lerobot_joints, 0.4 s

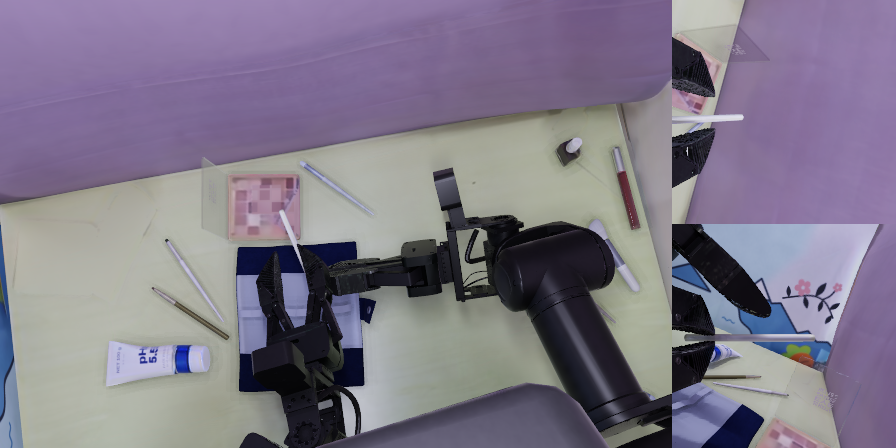R joints 4 -5 6 -81 -16 48 67, 290 24 138, 13 98 -18, 38 -22 -90, 7. L joints 22 21 -45 -103 20 -16 42, 329 56 177, 93 -5 -36, 4 -97 24, 31. Camera 177 30 1127, 18 -5 -98, -24 -97 0
{"right_j1.pos": 3.7, "right_j2.pos": -4.6, "right_j3.pos": 5.8, "right_j4.pos": -81.4, "right_j5.pos": -16.0, "right_j6.pos": 47.9, "right_j7.pos": 67.5, "right_grip.pos": 7, "left_j1.pos": 22.1, "left_j2.pos": 20.8, "left_j3.pos": -45.0, "left_j4.pos": -102.6, "left_j5.pos": 20.1, "left_j6.pos": -16.0, "left_j7.pos": 42.5, "left_grip.pos": 33}

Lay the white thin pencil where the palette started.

{"right_j1.pos": 3.8, "right_j2.pos": -7.7, "right_j3.pos": 9.4, "right_j4.pos": -80.8, "right_j5.pos": -24.5, "right_j6.pos": 46.5, "right_j7.pos": 62.6, "right_grip.pos": 0, "left_j1.pos": 22.1, "left_j2.pos": 20.7, "left_j3.pos": -45.0, "left_j4.pos": -102.6, "left_j5.pos": 19.9, "left_j6.pos": -16.0, "left_j7.pos": 42.5, "left_grip.pos": 34}
